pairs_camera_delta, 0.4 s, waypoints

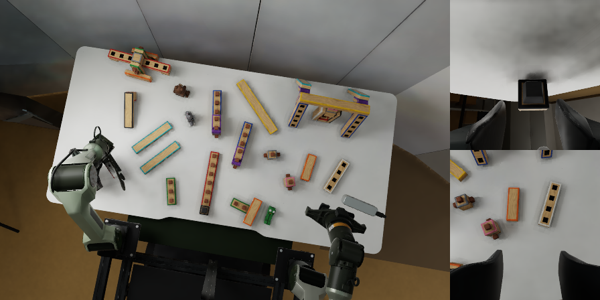R 308 166 1044, 12 -32 94, 95 31 -2, 45. L -505 102 1257, -58 50 64, 59 80 -9, 49. Camera 1295, 0 -11 -99

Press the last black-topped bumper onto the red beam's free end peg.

R: position x=+0 y=+0 z=+0 rotation rx=-0.1 ry=-0.1 rz=+0.0 grip=+1 | L: position x=-3 y=+7 z=+7 rotation rx=+0.3 ry=+0.6 rz=-0.2 grip=-1
